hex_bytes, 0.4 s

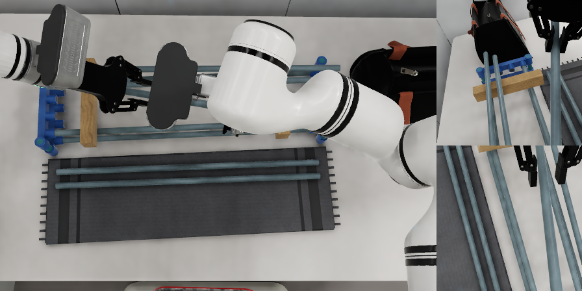R 40 691 238, 0 97 22, 20 -22 96, 12. L -111 720 275, 69 72 5, -13 19 -97, 27. Camera 981, 2 97 25, 100 -2 0

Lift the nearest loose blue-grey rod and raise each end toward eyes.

820743878901827BC5FFF8848176AD8AF7804408DB
